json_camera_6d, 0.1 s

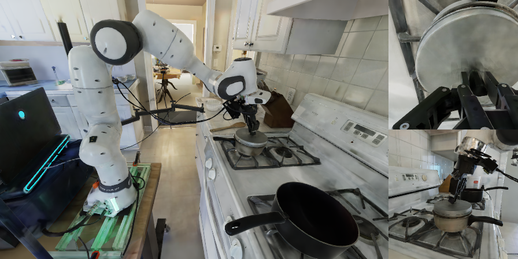R 284 9 770, 30 80 52, -12 -51 85, 21. Camera 496, 1 -88 -48
{"arm": {"position": [0.284, 0.009, 0.770], "rotation": [-0.947, 0.317, 0.056, -0.121, -0.510, 0.852], "gripper": 0.021}}

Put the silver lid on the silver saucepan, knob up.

{"arm": {"position": [0.285, 0.010, 0.774], "rotation": [-0.949, 0.312, 0.051, -0.129, -0.530, 0.838], "gripper": 0.055}}
